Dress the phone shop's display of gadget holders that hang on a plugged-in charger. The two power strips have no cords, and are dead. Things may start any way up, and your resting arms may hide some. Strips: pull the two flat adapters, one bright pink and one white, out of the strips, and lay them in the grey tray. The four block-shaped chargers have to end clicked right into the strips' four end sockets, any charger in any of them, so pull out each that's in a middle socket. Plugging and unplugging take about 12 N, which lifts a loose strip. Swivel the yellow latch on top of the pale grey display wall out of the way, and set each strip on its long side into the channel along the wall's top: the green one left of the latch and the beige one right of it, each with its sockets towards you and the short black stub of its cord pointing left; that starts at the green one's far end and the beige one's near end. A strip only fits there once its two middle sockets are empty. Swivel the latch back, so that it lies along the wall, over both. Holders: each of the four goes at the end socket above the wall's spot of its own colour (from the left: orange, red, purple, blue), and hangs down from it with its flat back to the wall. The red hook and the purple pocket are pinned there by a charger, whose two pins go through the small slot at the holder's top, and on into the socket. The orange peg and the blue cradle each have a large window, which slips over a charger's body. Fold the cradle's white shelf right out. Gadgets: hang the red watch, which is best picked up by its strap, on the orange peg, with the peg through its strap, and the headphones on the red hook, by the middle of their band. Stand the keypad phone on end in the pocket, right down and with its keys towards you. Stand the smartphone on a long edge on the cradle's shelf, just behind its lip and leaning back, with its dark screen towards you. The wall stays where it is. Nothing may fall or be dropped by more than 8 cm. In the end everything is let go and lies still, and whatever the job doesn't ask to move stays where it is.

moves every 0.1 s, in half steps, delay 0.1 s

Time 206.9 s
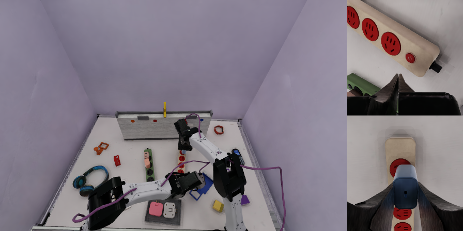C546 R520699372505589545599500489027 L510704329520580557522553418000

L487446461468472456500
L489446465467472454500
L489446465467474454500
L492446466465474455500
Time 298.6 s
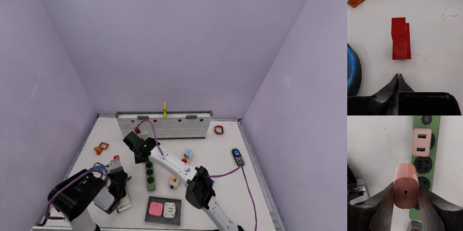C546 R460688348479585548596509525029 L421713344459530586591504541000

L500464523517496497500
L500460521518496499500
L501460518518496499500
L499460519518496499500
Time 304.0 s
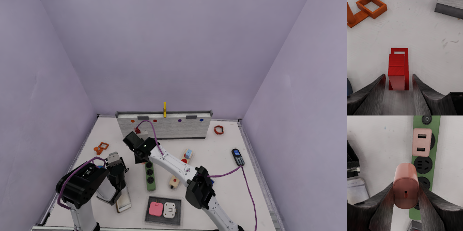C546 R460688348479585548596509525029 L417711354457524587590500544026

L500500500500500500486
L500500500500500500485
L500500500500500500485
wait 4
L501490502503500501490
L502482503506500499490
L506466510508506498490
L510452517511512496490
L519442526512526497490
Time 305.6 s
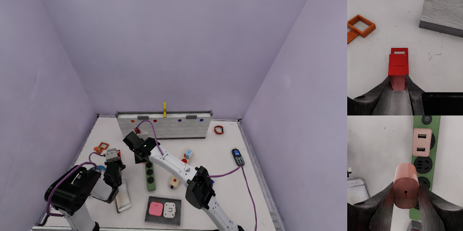C546 R460688348479585548596509525029 L419703359471519594595496531016

L554482494499566505490
L558484480499568505490
L560488472499570505490
L561490462497570506490
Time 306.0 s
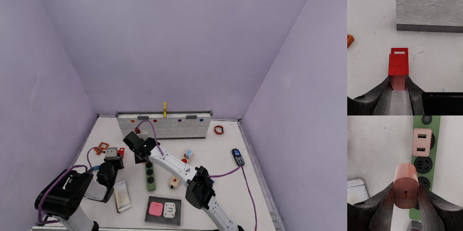C546 R460688348479585548596509525029 L423700361496519598600498505016

L563494457497570506490
L563494452497570506490
L562494448496572505490
R500496500501500502490 L562500443494572506490
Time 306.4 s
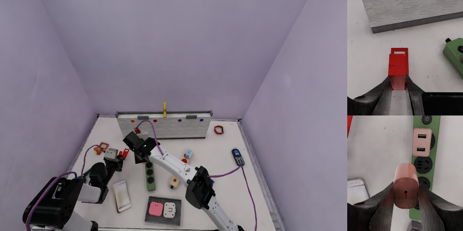C546 R460688348479585548596509525029 L428698358523519596597500477016

R501492497 L564500440493572504490
R502488492504500502490 L566500439493572504490
R505480488 L563500438495572503490
R509474479505500501490 L560494440497572502490
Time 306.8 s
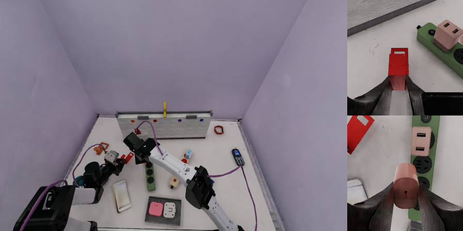C546 R461691347481586547596507525029 L434697351549522585587501450016

R506450471507500505490 L557488439499572503490
R506434458508500507490 L558486432498572501490
R510432446508500507490 L557486423497572502490
R517444437505502504490 L556490410496572500490
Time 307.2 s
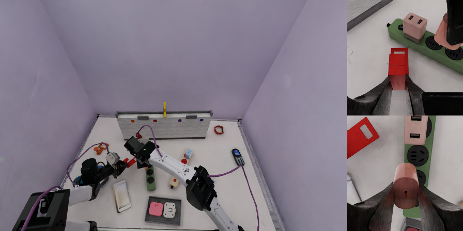C546 R464694342484589544596504526029 L440696346570524567569503427016

R520458435503504501490 L555492399493570500490
R522472439499506498490 L555498387492566498490
R523482443499506498490 L557500386490560494490
R519478457 L548500403489548493490
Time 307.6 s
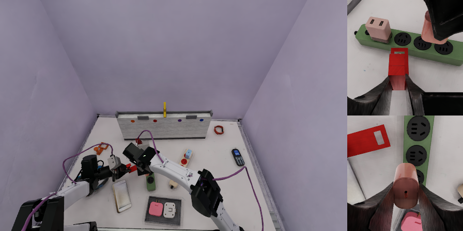C546 R466694332486590541596503526029 L445695336585527545545506411016

R518476467502504499490 L552502419491538492490
R510468478504504502490 L553502435492530491490
R510468481506502503490 L554500446493526492490
R511468482505502501490 L543498454492520491490
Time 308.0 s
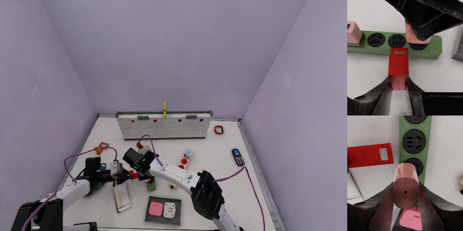C546 R469697328489592538597501525029 L450696329591529531531504405016

R505466485506502503490 L535504461492514491490
R499464491507502505490 L532506468492510491490
R502466492507502505490 L531510470492510491490
R504468491506502503490 L532510475493508492490
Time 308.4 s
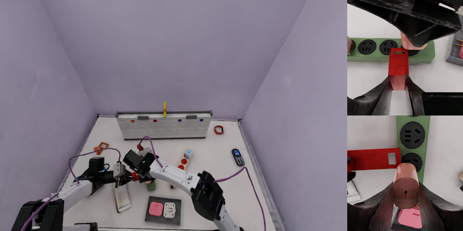C546 R470698326491592537597500525029 L454696327592528527527505404016

R504466491507502505490 L526512478492506493490
R501466490507502505490 L524516477490504494490
R502470492507500505490 L519520480490504494490
R499468494507500505490 L514518480491504496490
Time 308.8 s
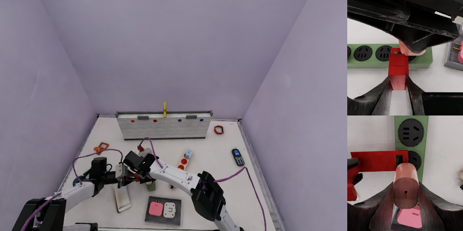C546 R470699325491592537597499524029 L457697327593526526525506403016

R500466496507500505490 L511516480489502497490
R498462497507500505490 L510512478489504497490
R498462497507500505490 L509512476489504497490
R498462497507500505490 L508512474489504497490
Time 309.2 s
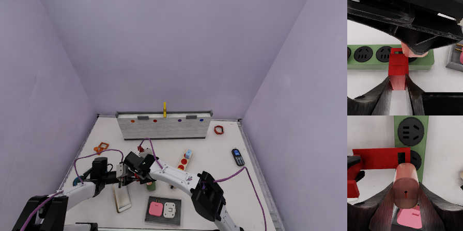C546 R470699325491593537597499524029 L457697327593526526525506403016

R499464498507500505490 L509512476489504497490
R502472499506502503490 L508512477489504497490
R504488502 L506508483492502498490
R505504501 L503504489495502499490
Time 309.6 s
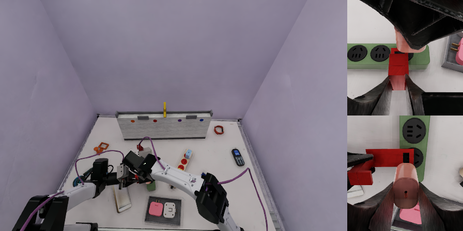C546 R470693324488591540597502525029 L458699326593526524524503403016

R504512500 L502502492
R503512498 L502498496
R503512498 L501498497
R503512498
R503512498
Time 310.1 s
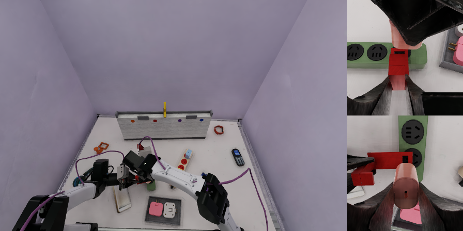C546 R470693325488590541597502524029 L458699325593526524524501403016

R503512498
R502512499 L502496499
R502512499 L501496502
R502512499 L501496502
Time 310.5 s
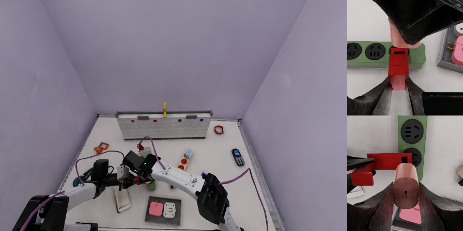C546 R470693324488590541597502524029 L458700324594527523524500403016

R502510499 L501496502
R502510499 L501496502
R500508500 L499496503
R500504500 L499496503
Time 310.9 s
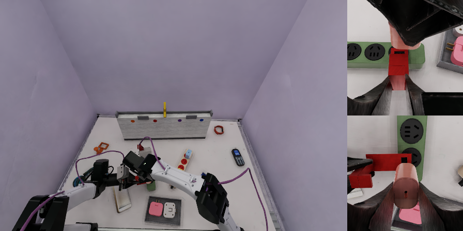C546 R470694324489591541597501524029 L458699324594526523524500403016

L499496503
L499496503
L500496504
L500496504
R498504504 L501502506
R498510508 L501506506502502499490
R497516511 L502512508
R495520512 L503514510502504499490
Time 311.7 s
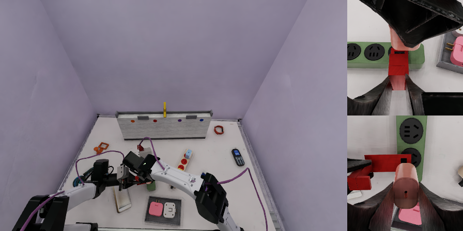C546 R470695324490591540597500524029 L458700324594526522523499403016

R495520515 L504512511
R491516517 L504504511506502499490
R489514520 L503500510506502499490
R489512520 L502498508506502499490
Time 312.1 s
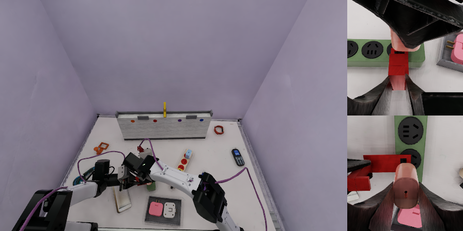C546 R470698324491591540597499524029 L459702324594526521523498403016

R489510518 L501500506
R493504516 L501502506
R495500515 L501502506
R494500513 L501500506
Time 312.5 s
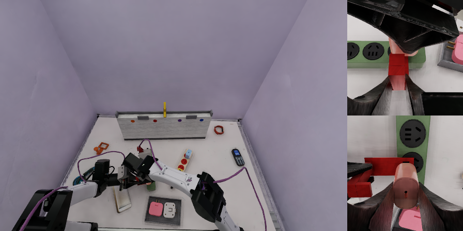C546 R470699325491591540597499524029 L459702324594526521522499402016

R495500512 L501498506
R495500512 L500496504
R497500506
R497498502
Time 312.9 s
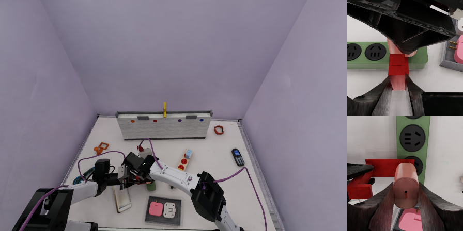C546 R469699327490591541597500524029 L459701325594525521522500402016

R496500498
R498500497
R498500497
hold
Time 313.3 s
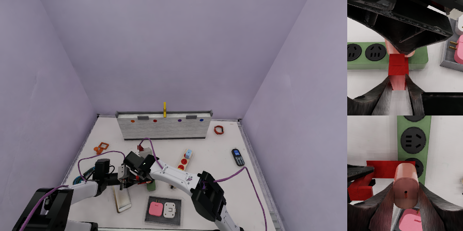C546 R469699327489591541597501524029 L459701325594525521522501402016

hold
R500500500 L501504497
R504500502 L501504497
R504500502 L501504497
L501504497
L501504497
L501504497
L501504497
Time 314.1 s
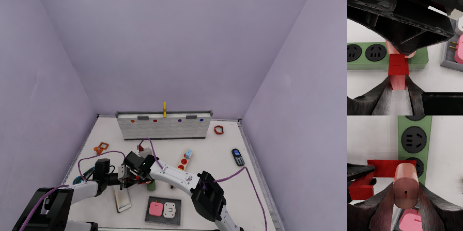C546 R469699327489591540597501524029 L459701325594525521522501402016

L501504497
L498504497
L498504497
L498504497
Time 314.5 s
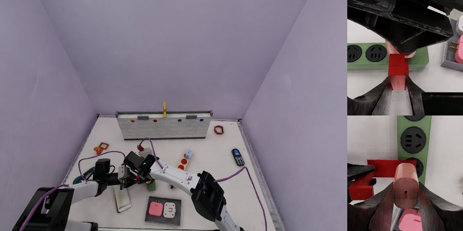C546 R469699327489591540597501524029 L459701325594525521521501402016

L498504497
L500504496
L498504497
L499502498
L499502498
hold
R498496501
R498496501
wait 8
R498500501
R498504501499500498490
R498510501
R500516500498500497490
R500518500
R500522500497500495490
R501520502497500495490
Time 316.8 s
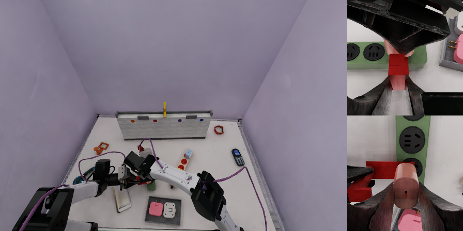C546 R470700327490591540597500524029 L459702325594525521521500402016

R499518503
R498512504
R499510505
R499510505
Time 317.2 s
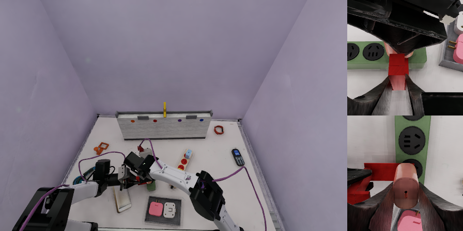C546 R470701327490591539597500524029 L459702325594525521522500402016

R500510507
R498510508
R499510510
R500510507
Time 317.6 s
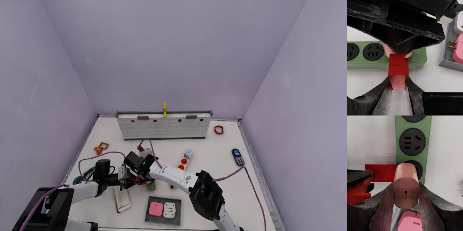C546 R469701327491591539597499524029 L459702325594525521522500402016

R500506504
R498504504
R498502504
R498502504
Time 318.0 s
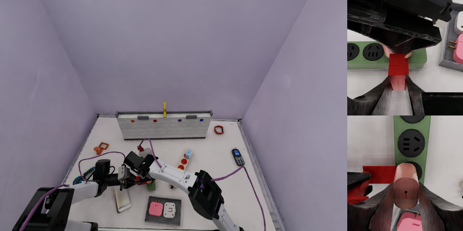C546 R470702328491592539597499524029 L459702325594525521522500402016

R498502504
R498500504
hold
hold
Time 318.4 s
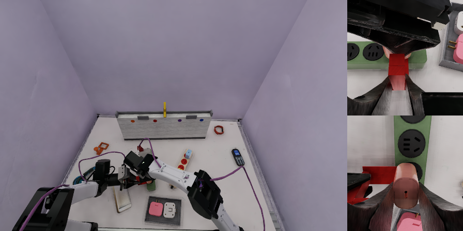C546 R470703328492592538597498525029 L459702325594525521522500402016

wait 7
L501498502499500498525
L501498502499500498525
L501498502500500500523
hold
L488498500
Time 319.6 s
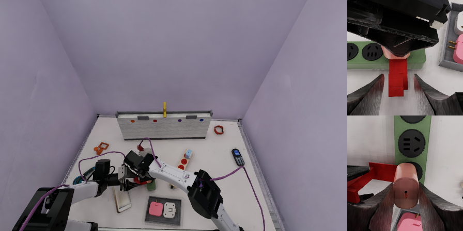C546 R469702328492592538597499524029 L459702325594525521522500402040

L475496496
L465492492
L462488490
L468486484501504497500
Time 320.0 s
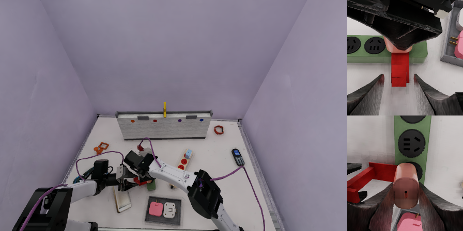C546 R469702328492592538597499524029 L456703325594527522523499403040

L475488480500506496500
L484488479498506497500
L486488480500506496500
L489490481497504495500
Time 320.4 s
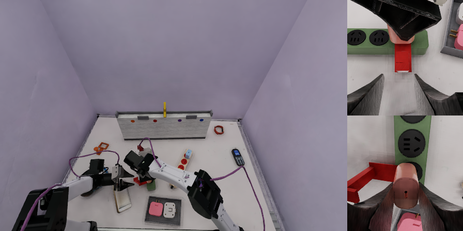C546 R469702328492592538597499524029 L451701324594527522523500403040

L486492483497504495500
L484492484496502493500
L490492487496504493500
L496492486496502493500
